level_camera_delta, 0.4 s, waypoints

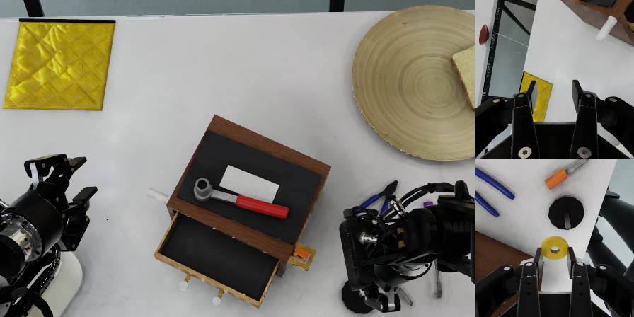R 181 1077 193, -25 97 -2, 13 1 -99, 34. L -220 973 314, 32 64 70, 22 66 -71, 45. Camera 1175, 0 94 33, 100 0 0

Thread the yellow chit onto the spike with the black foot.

R507510488499490500466 L500500500500500500501
